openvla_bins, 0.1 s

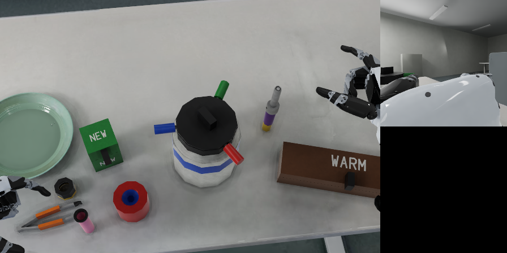R 259 -100 866, -83 -56 -5, 49 -77 42, 95, tips -28 93 193, -25 203 201, -38 125 157, -59 130 148, -79 136 140. L -248 152 753, 82 52 25, 20 -67 71, 93, tips 8 87 193, 4 212 193, 23 127 151, 45 133 145, 66 138 140. Camera 888, 0 -47 -88

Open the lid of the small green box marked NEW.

129 137 130 128 136 122 255 128 128 128 128 128 128 128 128 128 128 128 128 128 128 128 128 128 128 128 128 128 255 128 128 128 128 128 128 128 128 128 128 128 128 128 128 128
